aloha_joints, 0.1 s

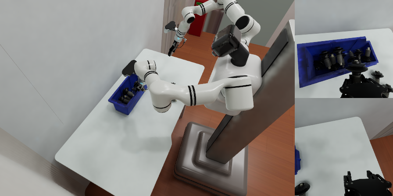R joints 48 49 -146 -92 79 61 56, 387 -368 162, 24 -11 -97, -27 -96 4, 52. L joints -65 -79 137 76 -83 -55 -37, 446 62 179, 27 -35 -89, -29 -92 27, 26. Camera 127 691 971, 25 -56 -79, -92 -40 0
[-1.133, -1.375, 2.393, 1.335, -1.446, -0.963, -0.654, 0.42, 0.832, 0.861, -2.540, -1.598, 1.383, 1.058, 0.977, 0.83]

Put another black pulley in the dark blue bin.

[-1.261, -1.546, 2.370, 1.063, -1.422, -0.932, -0.895, 0.00, 0.832, 0.861, -2.540, -1.598, 1.383, 1.058, 0.977, 0.83]
